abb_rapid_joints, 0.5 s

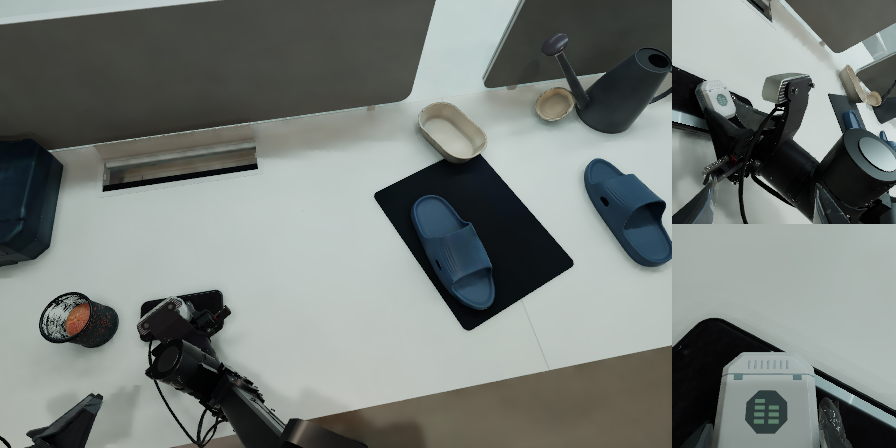R joints 55 128 74 24 18 9, 378 135 31, 72 49 -50, 56 -83 0, 44. L joints -8 23 16 -11 23 -45, 237 202 170, 81 -49 -33, -9 -65 76, 49. Camera 209 -153 761, 41 -6 -91, -13 -99 0
T_ROB_R: MoveAbsJ [54.8,127.7,73.6,23.9,18.2,9.5], vmax, fine, tool0;
T_ROB_R: g_MoveTo 44.3;
T_ROB_L: MoveAbsJ [-7.6,22.9,15.6,-11.0,22.8,-44.6], vmax, fine, tool0;
T_ROB_L: g_MoveTo 48.7;

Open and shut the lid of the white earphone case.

T_ROB_R: MoveAbsJ [54.8,127.9,73.8,24.1,18.9,9.4], vmax, fine, tool0;
T_ROB_R: g_MoveTo 0.0;
T_ROB_L: g_MoveTo 49.8;
